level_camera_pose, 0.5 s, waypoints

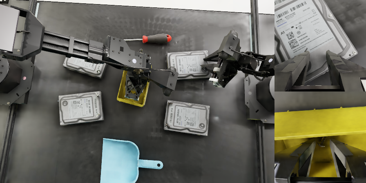R -10 754 188, -2 100 -1, -27 -1 -96, 18. L 227 731 255, -63 71 30, 43 0 90, 20. Camera 774, -1 98 20, 100 1 0
R497689297498600499473499404018 L557683314437571530543500590020

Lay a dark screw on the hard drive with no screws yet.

R497686297498600499473499404000 L557683313438572530543499590020
